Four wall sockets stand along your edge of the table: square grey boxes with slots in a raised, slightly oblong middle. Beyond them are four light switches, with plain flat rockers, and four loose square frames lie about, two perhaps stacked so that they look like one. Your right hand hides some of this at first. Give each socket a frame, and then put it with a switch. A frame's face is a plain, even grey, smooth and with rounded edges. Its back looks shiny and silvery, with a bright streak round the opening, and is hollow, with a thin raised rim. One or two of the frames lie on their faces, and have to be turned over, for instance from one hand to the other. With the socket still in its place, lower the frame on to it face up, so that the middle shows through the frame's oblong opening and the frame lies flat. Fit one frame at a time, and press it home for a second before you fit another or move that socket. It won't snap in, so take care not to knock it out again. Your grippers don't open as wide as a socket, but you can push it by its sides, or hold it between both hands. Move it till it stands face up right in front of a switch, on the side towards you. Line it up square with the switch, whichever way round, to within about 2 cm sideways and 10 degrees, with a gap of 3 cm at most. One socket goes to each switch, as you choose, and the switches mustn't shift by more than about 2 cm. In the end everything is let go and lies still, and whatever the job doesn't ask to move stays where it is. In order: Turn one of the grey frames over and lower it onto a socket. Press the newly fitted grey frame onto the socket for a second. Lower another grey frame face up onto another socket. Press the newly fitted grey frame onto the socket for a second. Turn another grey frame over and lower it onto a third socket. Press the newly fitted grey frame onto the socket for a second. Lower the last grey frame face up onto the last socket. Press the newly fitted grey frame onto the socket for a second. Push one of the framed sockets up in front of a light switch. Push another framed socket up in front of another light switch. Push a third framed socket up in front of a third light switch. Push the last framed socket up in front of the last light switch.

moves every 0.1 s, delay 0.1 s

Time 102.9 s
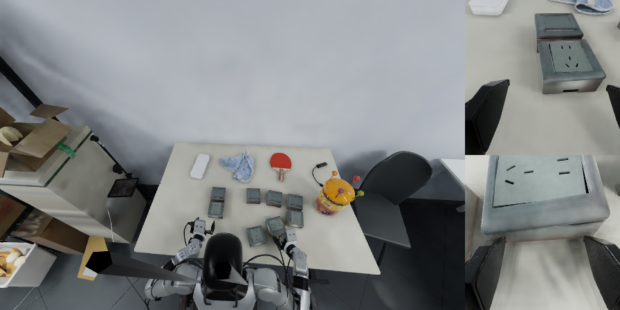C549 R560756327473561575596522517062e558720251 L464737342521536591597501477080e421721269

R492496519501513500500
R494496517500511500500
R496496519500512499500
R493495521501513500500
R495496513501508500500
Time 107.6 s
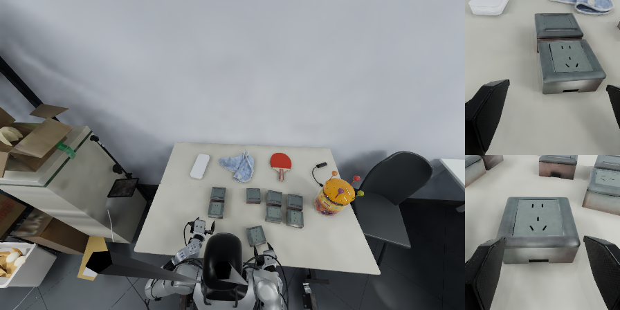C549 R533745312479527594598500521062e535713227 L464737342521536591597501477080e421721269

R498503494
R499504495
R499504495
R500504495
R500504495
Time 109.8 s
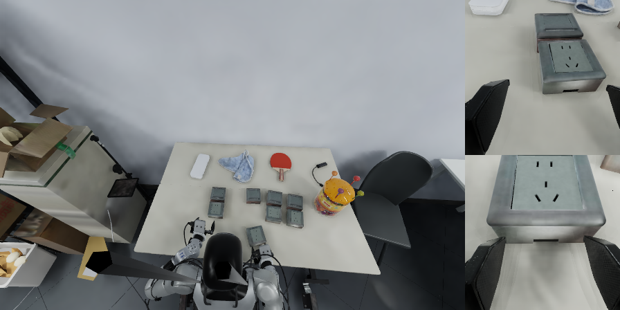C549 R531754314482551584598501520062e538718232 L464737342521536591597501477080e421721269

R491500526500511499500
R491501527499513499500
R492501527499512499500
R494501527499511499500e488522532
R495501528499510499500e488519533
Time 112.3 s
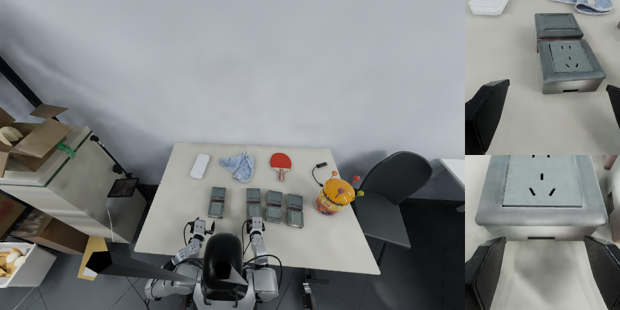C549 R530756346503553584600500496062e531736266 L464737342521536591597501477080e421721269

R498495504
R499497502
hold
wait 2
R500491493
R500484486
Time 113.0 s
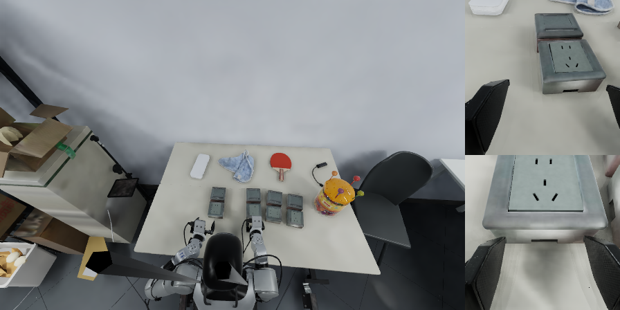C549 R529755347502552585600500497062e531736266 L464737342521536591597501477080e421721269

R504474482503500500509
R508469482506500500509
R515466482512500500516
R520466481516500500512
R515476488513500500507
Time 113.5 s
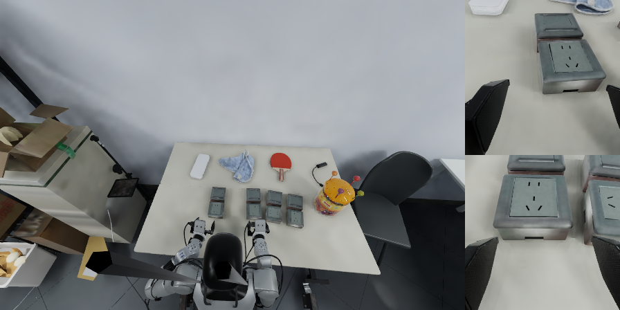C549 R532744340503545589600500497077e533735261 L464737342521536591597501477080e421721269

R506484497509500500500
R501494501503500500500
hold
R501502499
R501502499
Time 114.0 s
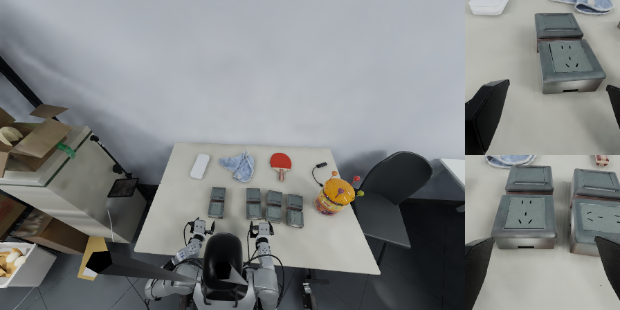C549 R535738338503536593600500497081e534734255 L464737342521536591597501477080e421721269

R501502499
R501502499
R501502499
hold
hold
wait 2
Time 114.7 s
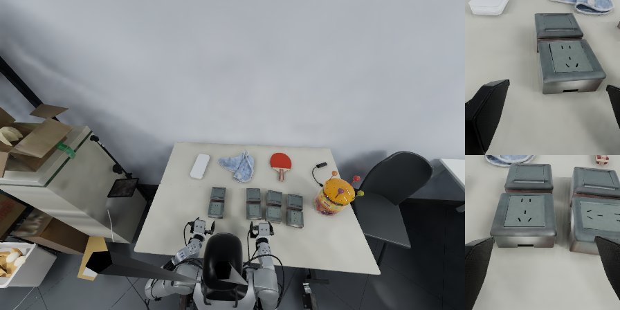C549 R535739338503536593600500497081e534734254 L464737342521536591597501477080e421721269

hold
hold
hold
hold
hold
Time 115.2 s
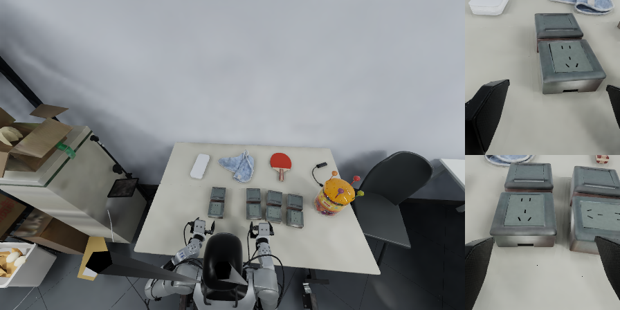C549 R535739338503536593600500497081e534734254 L464737342521536591597501477080e421721269

hold
hold
hold
hold
hold
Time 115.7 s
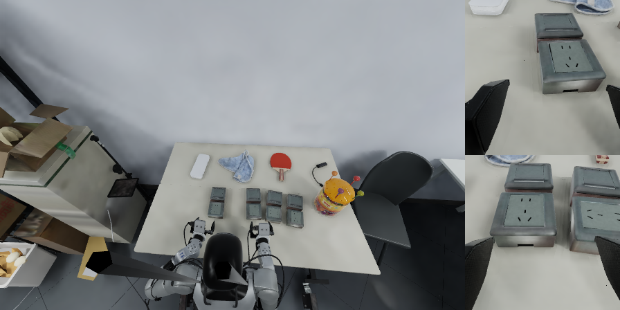C549 R535739338503536593600500497081e534734254 L464737342521536591597501477080e421721269

done
